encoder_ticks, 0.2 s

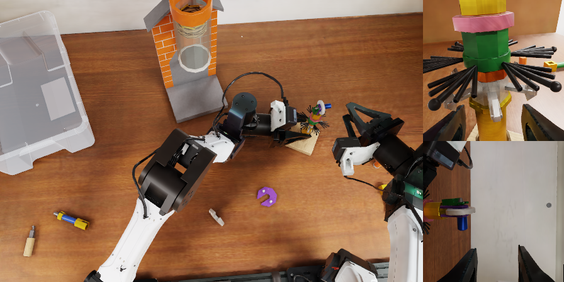R joints -33 58 34 -1 -54 -105, 318 -284 241, 88 41 -24, 26 2 97, 31. L joints -41 147 91 51 57 8, 361 -240 77, -13 -99 -5, -99 13 -3, 43. Camera 23 29 893, 37 -3 -93, -8 -100 0
1676,2709,2440,2037,1429,848,31,1583,3724,3080,2631,2695,2138,43

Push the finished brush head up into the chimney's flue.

1676,2709,2440,2037,1429,848,31,1583,3731,3086,2620,2696,2136,43
